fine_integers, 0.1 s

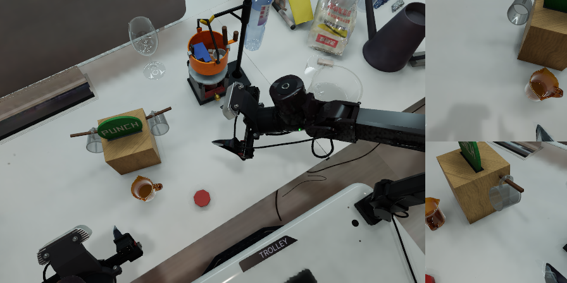R 342 -26 194, 55 67 -50, 75 -65 -6, 85. L 236 319 207, 77 3 -64, 4 -100 0, 85. Camera 117 126 771, 32 -18 -93, -48 -87 1
34233,-2603,19411,-21858,-9533,-12203,8521,23612,31938,20731,-28281,-565,-13302,8499

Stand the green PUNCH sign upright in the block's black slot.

31059,-9296,19552,-23976,-7217,-12483,8578,23619,31935,20758,-28278,-563,-13311,8580
